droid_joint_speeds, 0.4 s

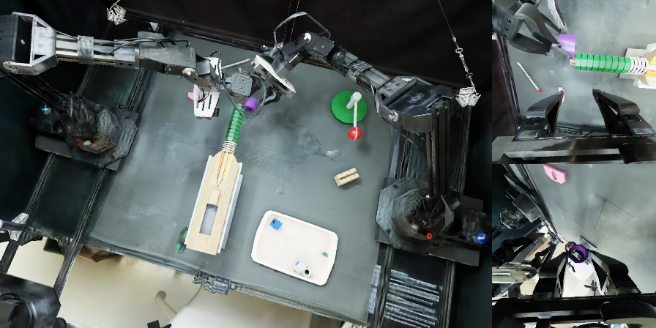R joints -39 39 -17 60 75 15, 177 50 122, -63 54 -56, -1 -72 -69, 35. L joints 22 -3 24 2 57 12, 140 137 142, 9 -18 -98, -99 -14 -6, 60. Camera -204 -40 936, 24 7 -97, 26 -97 0

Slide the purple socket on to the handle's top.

[0.00, 0.01, -0.01, 0.00, 0.00, 0.00, 1.00, 0.00, 0.00, 0.00, 0.00, 0.00, 0.00, 0.03]
